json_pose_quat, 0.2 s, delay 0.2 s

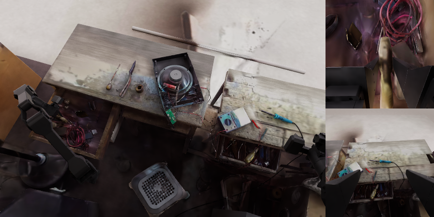R 354 -403 300, 79 0 -62, -1 -100 -1, 86. L 229 728 -53, -2 -39 -92, -99 12 -3, 21. Camera -11 41 1062, 39 12 -91, 31 -95 0
{"right": {"position": [0.354, -0.403, 0.300], "rotation": [0.003, -0.899, 0.009, -0.438], "gripper": 0.086}, "left": {"position": [0.229, 0.728, -0.053], "rotation": [0.138, 0.646, -0.736, 0.144], "gripper": 0.021}}

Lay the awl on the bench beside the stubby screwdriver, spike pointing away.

{"right": {"rotation": [0.003, -0.899, 0.008, -0.438]}, "left": {"position": [0.232, 0.727, -0.034], "rotation": [0.138, 0.661, -0.722, 0.147], "gripper": 0.000}}
